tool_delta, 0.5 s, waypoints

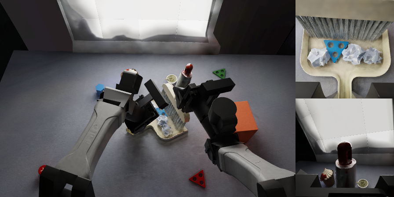R 98 632 436, -40 3 92, 89 26 38, 31. L -32 754 367, 42 88 23, 47 1 -89, 22. Camera 771, 0 84 54, 100 0 0

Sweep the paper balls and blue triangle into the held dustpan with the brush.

R501504500496500499469 L500500500500500499478
